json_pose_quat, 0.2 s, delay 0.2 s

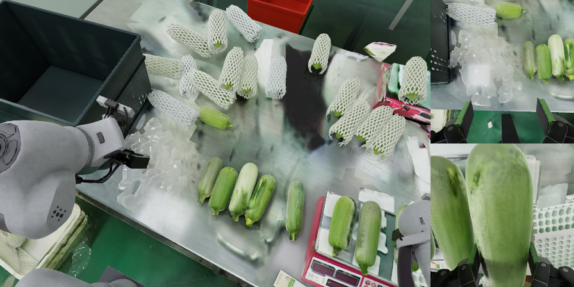R 499 -462 190, 0 -1 -100, 6 -100 1, 66. L 351 319 408, 48 -2 -88, 3 -100 4, 88. Camera 160 -5 1032, 43 20 -88, 42 -91 0
{"right": {"position": [0.499, -0.462, 0.190], "rotation": [0.004, 0.999, 0.032, 0.001], "gripper": 0.066}, "left": {"position": [0.351, 0.319, 0.408], "rotation": [0.016, 0.969, 0.020, 0.246], "gripper": 0.088}}

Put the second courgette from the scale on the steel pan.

{"right": {"position": [0.496, -0.461, 0.187], "rotation": [0.004, 1.000, 0.029, 0.000], "gripper": 0.026}}
